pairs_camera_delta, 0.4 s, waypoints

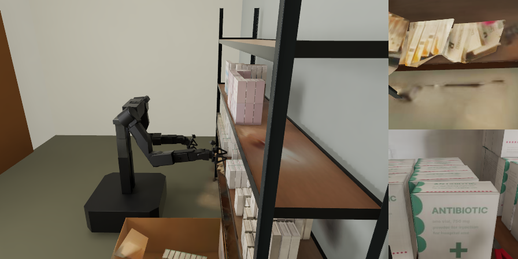R 213 178 1745, 99 4 -13, -13 35 -93, 94. L 21 173 2421, 83 48 28, 2 47 -88, 99. Base. Camera 854, 0 -94 -34

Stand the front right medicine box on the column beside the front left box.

R: position x=+20 y=-3 z=-4 rotation rx=-0.4 ry=+0.1 rz=-0.9 grip=+1 | base forward=+0 left=+0 turn_left=+0.0
